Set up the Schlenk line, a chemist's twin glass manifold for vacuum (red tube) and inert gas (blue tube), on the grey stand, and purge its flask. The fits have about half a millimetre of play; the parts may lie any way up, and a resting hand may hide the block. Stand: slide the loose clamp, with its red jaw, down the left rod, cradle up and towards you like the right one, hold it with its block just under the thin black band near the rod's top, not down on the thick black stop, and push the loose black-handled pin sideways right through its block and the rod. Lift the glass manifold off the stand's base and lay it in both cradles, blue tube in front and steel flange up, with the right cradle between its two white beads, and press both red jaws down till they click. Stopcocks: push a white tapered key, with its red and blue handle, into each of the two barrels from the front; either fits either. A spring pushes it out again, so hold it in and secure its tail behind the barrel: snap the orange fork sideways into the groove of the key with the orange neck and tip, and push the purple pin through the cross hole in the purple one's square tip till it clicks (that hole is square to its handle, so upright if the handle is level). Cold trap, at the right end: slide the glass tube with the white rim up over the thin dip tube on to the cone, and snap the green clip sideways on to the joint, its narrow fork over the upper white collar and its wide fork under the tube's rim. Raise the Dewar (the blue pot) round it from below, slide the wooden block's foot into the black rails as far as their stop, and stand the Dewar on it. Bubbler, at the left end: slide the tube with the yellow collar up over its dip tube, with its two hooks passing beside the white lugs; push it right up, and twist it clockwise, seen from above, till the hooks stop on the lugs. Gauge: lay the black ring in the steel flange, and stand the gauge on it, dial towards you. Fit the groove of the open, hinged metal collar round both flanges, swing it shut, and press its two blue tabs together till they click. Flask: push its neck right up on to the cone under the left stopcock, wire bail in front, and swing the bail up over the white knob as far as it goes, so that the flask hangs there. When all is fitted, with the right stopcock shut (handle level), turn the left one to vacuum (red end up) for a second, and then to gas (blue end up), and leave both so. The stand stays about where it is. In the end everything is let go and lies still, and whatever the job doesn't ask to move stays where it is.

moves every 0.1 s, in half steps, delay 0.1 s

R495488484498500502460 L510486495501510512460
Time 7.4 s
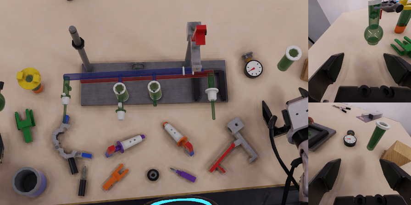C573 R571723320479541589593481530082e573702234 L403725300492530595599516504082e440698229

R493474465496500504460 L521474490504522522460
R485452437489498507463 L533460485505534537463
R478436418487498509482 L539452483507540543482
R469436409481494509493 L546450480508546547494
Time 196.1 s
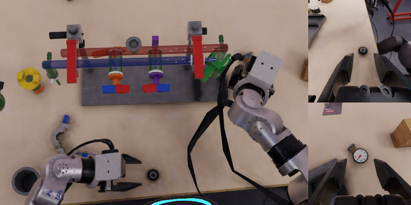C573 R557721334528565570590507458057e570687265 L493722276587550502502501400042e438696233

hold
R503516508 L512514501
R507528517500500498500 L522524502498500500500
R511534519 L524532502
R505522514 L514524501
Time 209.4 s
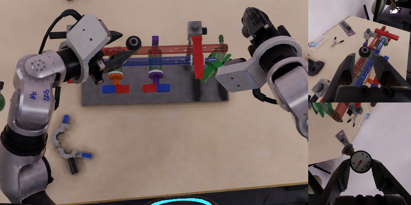C573 R538654332483549585438427530042e575655267 L487664324573546551556503417035e445666267

R390494491504470500490 L419488461504482496500
R398494492504472500490 L397506462509470493500
R396494494502472500490 L389512463515460491500
R392494495502470498490 L397504464521460492500
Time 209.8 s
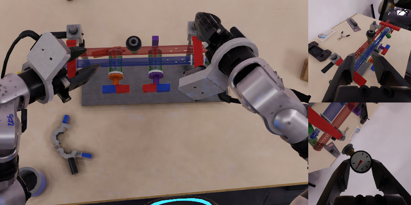C573 R517654330465548580434426516042e567655273 L468668318564544563569502428035e437671257

R392496495502470496490 L395508461523452492500
R400496496502474496490 L387516459525444490500
R414496497502478496490 L393528455529436490500
R426494498500480496490 L401536456531432490500
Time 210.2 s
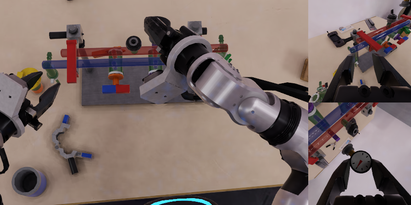C573 R499653329453548574432427504042e558654278 L452674312546535581586502450035e434682244

R454494500500486498490 L421546458527432494500
R474496500500492498490 L435554461524432498500
R490496499 L461550467518446499500
R492494495 L478544474516456501500
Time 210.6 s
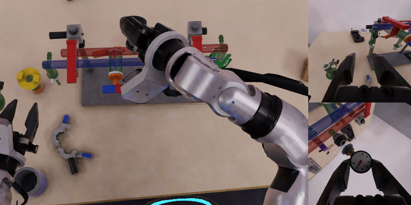C573 R491654329448549570431428499042e552652279 L440685304513521597599499487035e443701232

R496494496 L491530483510470503500
R496494496 L501528488506478502500
R496494496 L504514494504490504500
R496494496 L506510498
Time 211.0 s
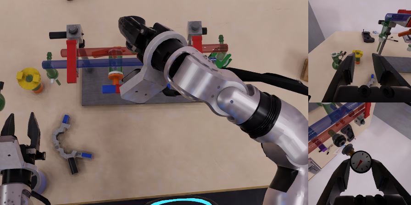C573 R491654329448549570431428499042e551652280 L438691301493514599600498507035e453708225

R496494496 L506504500
R498496498 L506508498
L504508498
L504508498
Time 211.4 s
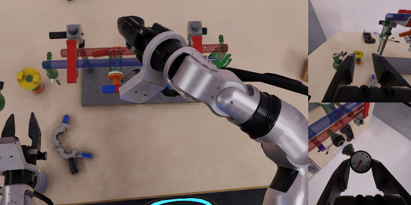C573 R491653329447549569430428498042e551652279 L438691301492513599600499508035e454708224

L504506500
L504504500
hold
hold
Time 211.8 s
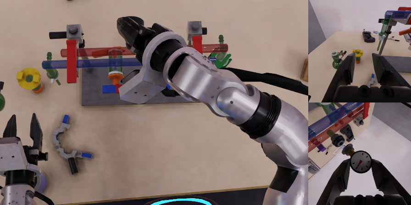C573 R490653329447549569430428498042e551652279 L438692301493514599600499508035e454708224

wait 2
R500506500
R500512500
R502518500
R502520500
R502514502
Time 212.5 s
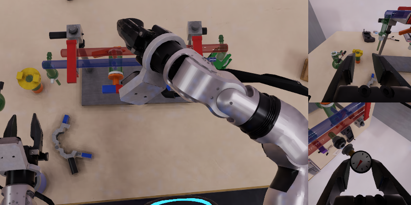C573 R490655329447549569431428498042e552653280 L439692301493514599600499507035e454708224

R502508502
R504506502
R504504502
R504502504
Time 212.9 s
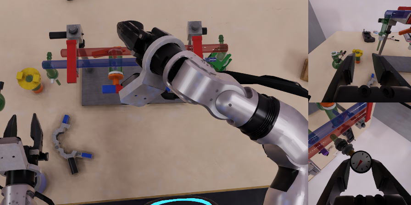C573 R490656328447549569431428498042e552653280 L439692301493514599600499507035e454708224

R504502504
R504502502
R502502502
hold
hold
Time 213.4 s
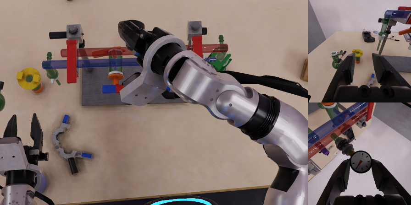C573 R491656329447549569431428498042e552654280 L439692301493514599600499507035e454708224

hold
R500506500
R500512500
R498514498
R500512500
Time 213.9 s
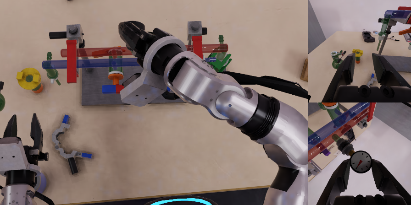C573 R491658329447549569431428498041e553654280 L439692301493514599600499507035e454708224

R500508500
R500506500
R500504500
R500504500
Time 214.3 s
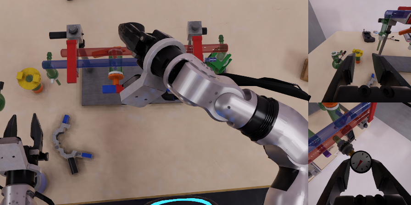C573 R491658329447549570431428498041e553655280 L439692301493514599600499507035e454708224

R500504500
R500504500
R500504500
R500504500
hold
R500504498
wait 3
R500502500500500500514
R500500500500500500512
R500500500500500500510
R498490500
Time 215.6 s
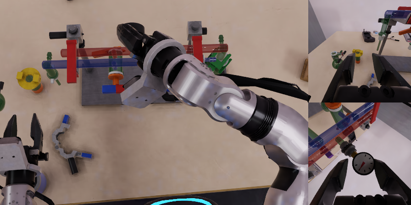C573 R491660329448550569430429499052e553655280 L439692301493514599600499507035e454708224

R498490500
R498490500
R498490500
R498490500
R498492500
R500494500
R500496500
